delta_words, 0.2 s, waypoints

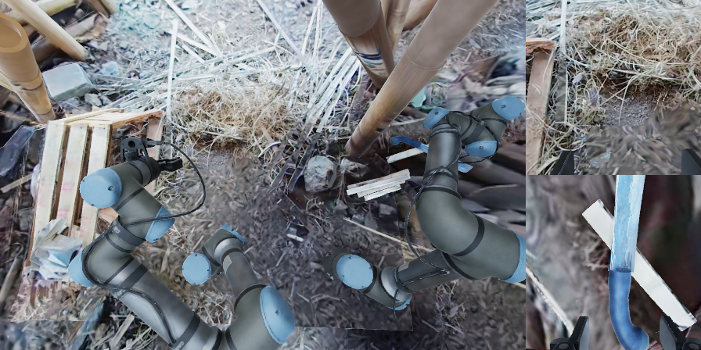R 740 952 422, -2 99 12, -39 10 -92, 62. L -354 699 236, -1 86 51, 100 1 0, 87. Camera 1141, -4 97 25, 100 4 0

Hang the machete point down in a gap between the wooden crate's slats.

R down 24 away 4 tipaway 0 open 1
